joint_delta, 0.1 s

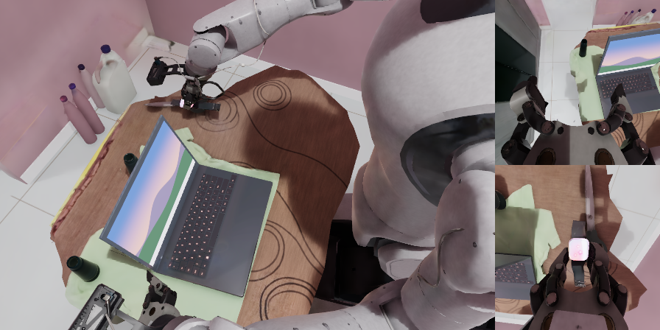R joints -30 -52 20 -73 -21 32 54, 534 -245 108, 35 0 -94, 3 -100 1, 36. L joints 84 -84 -118 -117 60 -33 -71, 450 351 279, 77 -21 -60, -25 -97 2, 121. Camera 235 397 905, 9 -50 -86, -98 -18 0

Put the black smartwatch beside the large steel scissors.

R516431501610500467484488
